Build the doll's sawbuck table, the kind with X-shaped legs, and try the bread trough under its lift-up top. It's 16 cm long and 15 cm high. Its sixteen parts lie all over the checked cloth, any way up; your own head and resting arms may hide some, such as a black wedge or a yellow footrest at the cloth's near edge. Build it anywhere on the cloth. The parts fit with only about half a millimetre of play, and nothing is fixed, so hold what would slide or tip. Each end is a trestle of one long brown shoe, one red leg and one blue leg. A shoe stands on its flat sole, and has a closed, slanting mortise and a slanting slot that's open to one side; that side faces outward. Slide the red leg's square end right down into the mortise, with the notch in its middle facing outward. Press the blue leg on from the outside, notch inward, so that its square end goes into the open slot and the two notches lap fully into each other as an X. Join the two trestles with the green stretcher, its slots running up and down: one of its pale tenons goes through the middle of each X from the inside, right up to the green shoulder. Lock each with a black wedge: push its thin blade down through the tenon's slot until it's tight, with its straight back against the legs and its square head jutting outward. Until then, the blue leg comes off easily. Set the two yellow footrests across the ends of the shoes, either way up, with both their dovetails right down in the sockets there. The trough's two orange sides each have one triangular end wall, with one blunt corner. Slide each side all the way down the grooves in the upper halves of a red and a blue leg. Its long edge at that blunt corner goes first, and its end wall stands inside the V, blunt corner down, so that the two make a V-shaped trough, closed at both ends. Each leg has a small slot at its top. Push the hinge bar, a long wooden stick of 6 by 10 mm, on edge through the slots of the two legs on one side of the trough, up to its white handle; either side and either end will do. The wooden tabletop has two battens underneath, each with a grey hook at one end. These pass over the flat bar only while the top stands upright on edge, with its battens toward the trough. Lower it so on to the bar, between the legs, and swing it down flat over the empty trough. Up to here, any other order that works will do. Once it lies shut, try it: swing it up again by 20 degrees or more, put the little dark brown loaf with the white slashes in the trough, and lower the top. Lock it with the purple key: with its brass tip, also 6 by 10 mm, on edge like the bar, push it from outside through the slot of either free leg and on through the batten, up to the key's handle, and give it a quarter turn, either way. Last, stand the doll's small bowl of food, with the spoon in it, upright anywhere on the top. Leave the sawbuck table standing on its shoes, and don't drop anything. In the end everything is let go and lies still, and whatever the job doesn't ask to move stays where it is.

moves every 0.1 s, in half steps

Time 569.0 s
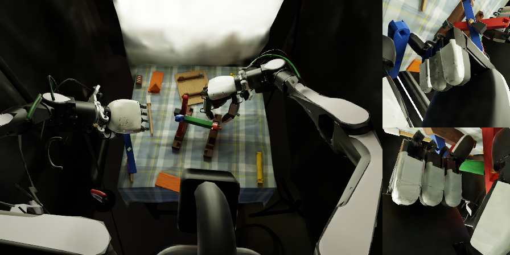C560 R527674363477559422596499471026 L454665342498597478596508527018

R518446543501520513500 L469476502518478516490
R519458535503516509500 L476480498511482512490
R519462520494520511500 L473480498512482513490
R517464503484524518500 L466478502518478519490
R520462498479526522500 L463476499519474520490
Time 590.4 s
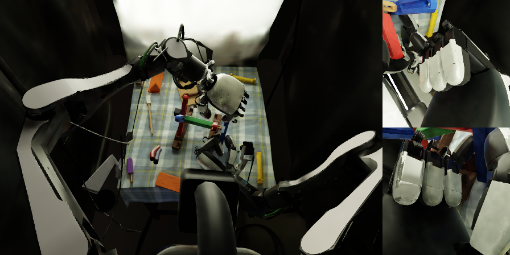C560 R530675345522555580596504471013 L524652348487591460596502474031

hold
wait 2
L499512493
L498522486
L495524483
L495518486
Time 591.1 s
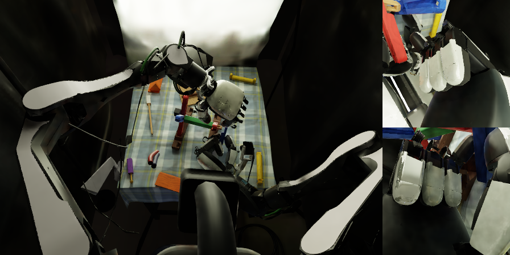C560 R530675345522555580596504471013 L524656346486590459596503473031

L495514491
L496514493
L496514493
L496512493
L496512493
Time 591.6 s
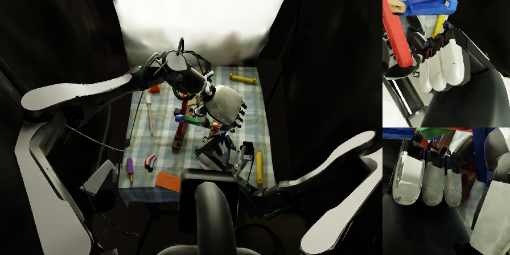C560 R530675345522555580596504471013 L523659344486590459596503473031

L497508494
L497504497
hold
hold
hold
L500500500499500499467
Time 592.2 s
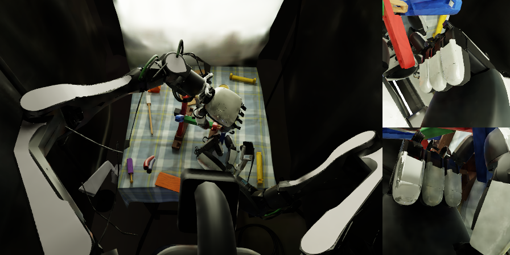C560 R530675345522555580596504471013 L523660344486590459596503473031

L500500500500500500467
L499500501499500501480
L499500501500500500492
L500500500500500500492
L500500500500500500492
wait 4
R496498498499502496491
R492496500497502494491
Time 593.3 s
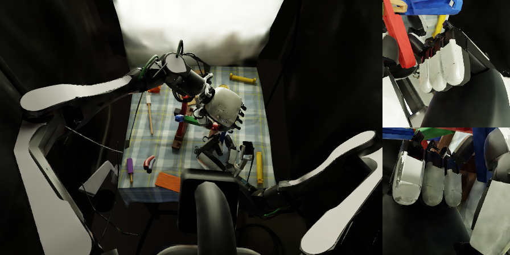C560 R531675345524555580595503469013 L523660344487590459596502473011

R489494500497502494491
R486494500497502494491
R490496498
R492498497
R496500498
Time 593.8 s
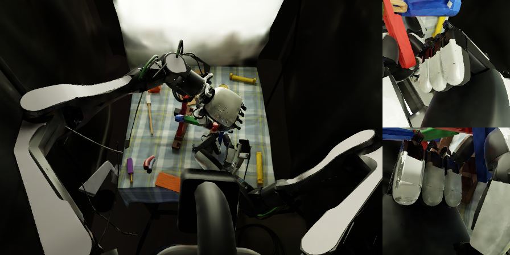C560 R529674346527555579595500468013 L523660344487590459596502473011

hold
hold
hold
hold
hold
R500502500
R503506500501500499491
R504506502
R503504500
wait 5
R497500503
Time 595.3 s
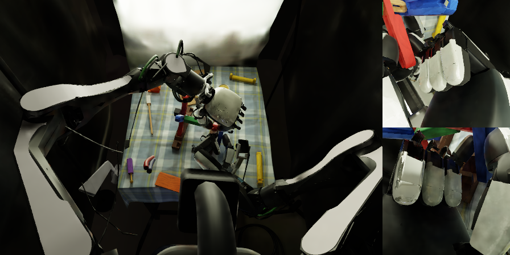C560 R528674346527555579595500468013 L523660344487590459596502473011

R494500505
R489500505
R489500505
R487498504
R487498504
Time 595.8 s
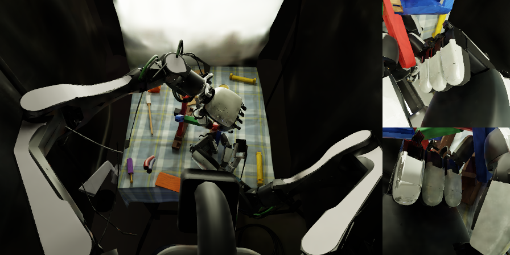C560 R527674346527555579595499468013 L523660344487590459596502473011

R487500504
R487500504
R491500503
R496500501
hold
